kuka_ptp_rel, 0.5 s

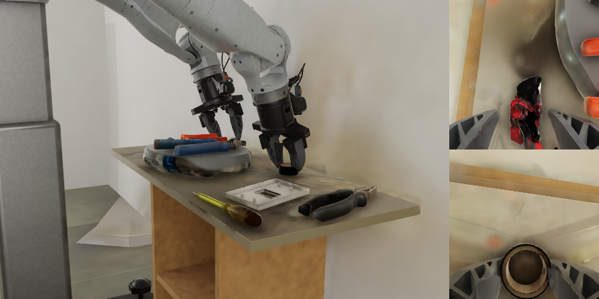R joints -66 -90 78 -39 6 41 -1, 474 -147 15, 34 5 -94, 16 -99 1, 39. L joints 54 -76 -35 -37 19 8 -42, 474 109 35, 21 -29 -93, -98 -12 -18, 45. Camera -92 -944 247, 46 87 -20, 89 -46 0

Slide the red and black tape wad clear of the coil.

R: GRIP(0.4)
L: PTP_REL {A1 -1.15, A2 -2.75, A3 0.24, A4 6.23, A5 0.21, A6 -2.97, A7 1.60}
L: GRIP(45.3)
